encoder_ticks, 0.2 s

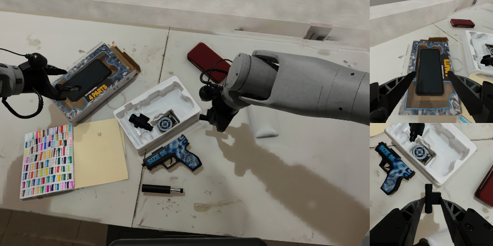R joints 4 -51 -31 -97 60 41 26, 414 -80 66, 5 25 -97, 98 -20 0, 37. L joints 45 -30 -35 -62 -39 19 -51, 530 347 81, 44 -49 -75, -72 -70 4, 82. Camera 107 0 806, 36 0 -93, 0 -100 0
2097,1463,1692,949,2733,2517,2347,37,2564,1706,1651,1346,1602,2265,1465,82

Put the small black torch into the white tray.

2114,1469,1691,937,2738,2527,2352,19,2564,1706,1651,1346,1602,2265,1465,82
